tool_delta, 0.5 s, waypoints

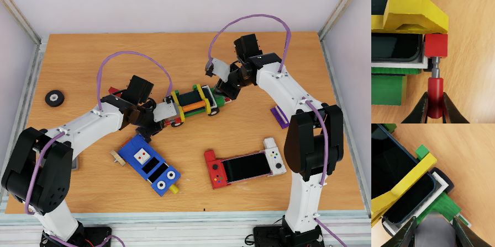R 115 774 467, -45 86 23, 44 -1 90, 33. L -69 807 348, 47 87 17, 33 1 -94, 13. Camera 863, 1 92 40, 100 -1 0

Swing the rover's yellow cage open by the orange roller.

R500500500500500499523 L501500500500500500514
